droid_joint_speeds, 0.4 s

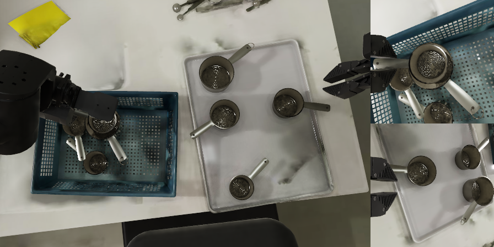R joints -103 -96 117 -118 -35 27 57, 366 -343 98, 8 44 -89, 96 -27 -4, 19. L joints -130 47 -147 -131 23 46 -48, 383 267 92, 14 18 -97, -91 41 -6, 18. Camera 163 -6 862, 20 1 -98, -12 -99 -4

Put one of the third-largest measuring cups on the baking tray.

[0.00, 0.00, 0.00, 0.00, 0.00, 0.00, 0.00, 0.82, -0.40, 0.15, 0.08, -0.10, -0.05, -0.08, -0.44, 1.00]
